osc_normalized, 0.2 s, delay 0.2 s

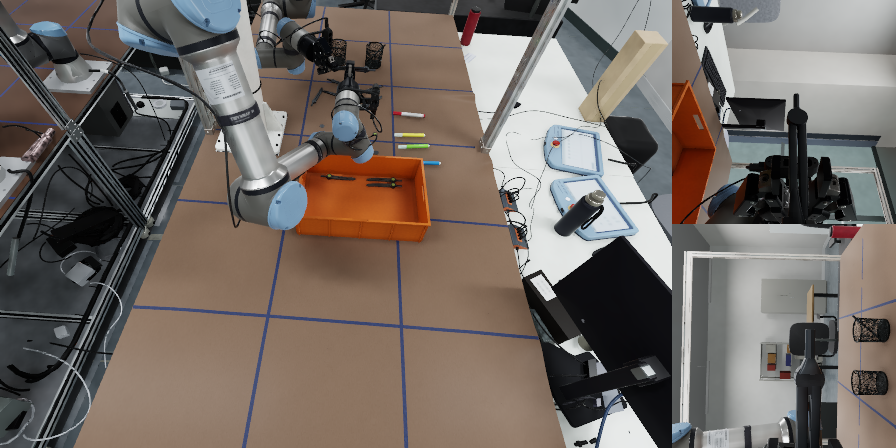R 397 -49 344, 1 100 -1, 0 -1 -100, 39. L 342 -35 341, 65 -76 0, 0 0 100, 13. Camera 394 -1140 1009, -1 56 -83, 100 6 3

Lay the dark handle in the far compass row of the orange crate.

[0.000, 0.000, 0.000, 0.000, 0.000, 0.000, 1.00, 0.002, 0.001, 0.005, 0.000, 0.000, 0.000, 1.00]
